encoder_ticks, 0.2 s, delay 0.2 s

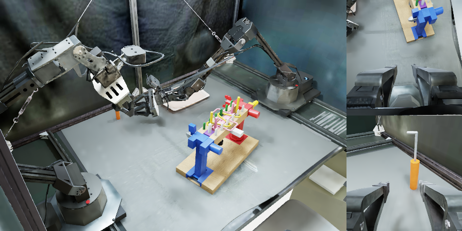R joints -25 42 5 10 -36 -6, 297 123 57, 50 84 -23, 86 -52 -2, 40. L joints -6 -51 28 0 85 -1, -13 297 307, -4 -47 -88, -100 9 -1, 23. Camera -573 586 755, 63 -49 -60, -62 -79 0
1759,2528,2104,2167,1640,1975,40,1981,1467,2362,2052,3018,2036,23

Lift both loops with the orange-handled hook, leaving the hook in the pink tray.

1748,2557,2071,2167,1620,1972,40,1983,1475,2363,2050,3018,2040,23
